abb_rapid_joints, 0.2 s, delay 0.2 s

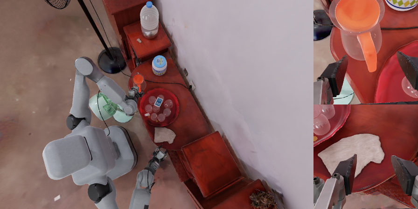R joints -123 -5 74 137 98 -25 28, 429 -173 168, 63 32 -70, 45 -89 0, 49. L joints 114 45 -73 -125 -161 -45 -87, 424 337 198, 32 55 -77, 86 -50 0, 65. Camera 397 -95 1366, 10 21 -97, 91 -41 0
T_ROB_R: MoveAbsJ [-122.6,-4.8,74.0,137.4,98.4,-25.3,27.9], vmax, fine, tool0;
T_ROB_R: g_MoveTo 49.1;
T_ROB_L: MoveAbsJ [113.6,45.2,-73.1,-125.0,-160.8,-44.6,-87.4], vmax, fine, tool0;
T_ROB_L: g_MoveTo 65.0;

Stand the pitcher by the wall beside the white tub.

T_ROB_R: g_MoveTo 49.8;
T_ROB_L: MoveAbsJ [115.4,44.0,-71.4,-123.9,-159.4,-44.3,-85.2], vmax, fine, tool0;
T_ROB_L: g_MoveTo 64.8;
